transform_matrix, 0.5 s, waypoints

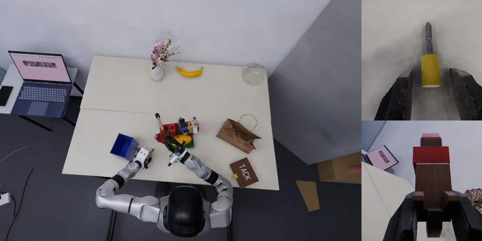R 305 106 221, 57 79 22, 53 -55 65, 26. L 256 214 15, 57 -32 -76, -46 -89 3, 33. Camera 66 27 1124, 35 2 -93, 8 -100 1
right matrix: -0.632 0.527 0.568 0.305 0.254 -0.552 0.794 0.106 0.732 0.646 0.215 0.221; gripper: 0.026
left matrix: 0.686 -0.456 0.567 0.256 -0.328 -0.889 -0.319 0.214 0.649 0.033 -0.760 0.015; gripper: 0.033

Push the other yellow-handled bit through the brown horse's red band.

right matrix: -0.632 0.527 0.568 0.305 0.253 -0.552 0.794 0.105 0.732 0.646 0.215 0.221; gripper: 0.000
left matrix: 0.677 -0.459 0.575 0.261 -0.335 -0.888 -0.315 0.213 0.655 0.021 -0.755 0.014; gripper: 0.032
